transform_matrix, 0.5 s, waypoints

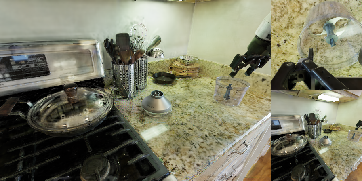R 467 -158 146, 29 -11 -95, 32 95 0, 72. Camera 193 502 355, 79 -41 -46, -47 -88 0
matrix: -0.899 0.323 0.294 0.467 0.306 0.946 -0.105 -0.158 -0.313 -0.004 -0.950 0.146; gripper: 0.072

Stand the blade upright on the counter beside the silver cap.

matrix: -0.900 0.326 0.291 0.488 0.308 0.945 -0.104 -0.163 -0.309 -0.004 -0.951 0.097; gripper: 0.037
